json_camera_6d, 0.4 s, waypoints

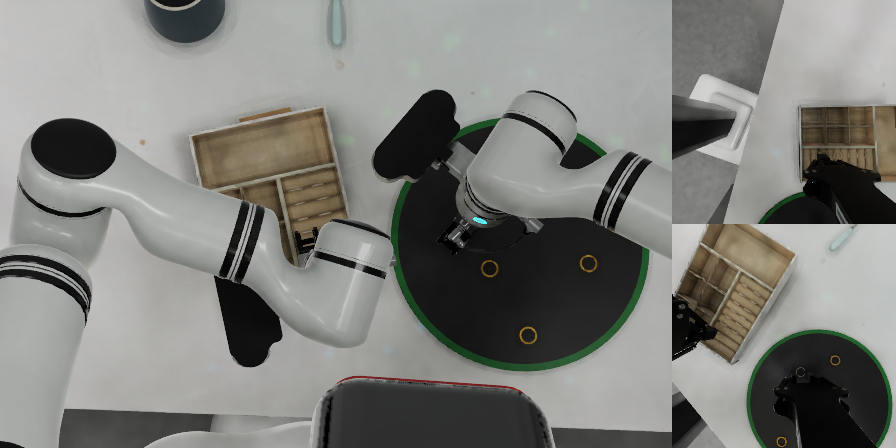R 144 5 1065, 0 20 98, 68 -72 15, 24. L -23 53 1028, -3 6 100, -22 -97 5, 1. Camera 1067, 0 -20 -98
{"right": {"position": [0.144, 0.005, 1.065], "rotation": [-0.732, -0.667, 0.141, 0.682, -0.717, 0.146], "gripper": 0.024}, "left": {"position": [-0.023, 0.053, 1.028], "rotation": [-0.975, 0.217, -0.043, -0.219, -0.974, 0.054], "gripper": 0.001}}

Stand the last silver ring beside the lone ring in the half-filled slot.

{"right": {"position": [0.144, 0.006, 1.070], "rotation": [-0.731, -0.668, 0.142, 0.683, -0.716, 0.145], "gripper": 0.024}, "left": {"position": [-0.022, 0.053, 1.032], "rotation": [-0.975, 0.217, -0.043, -0.220, -0.974, 0.055], "gripper": 0.000}}
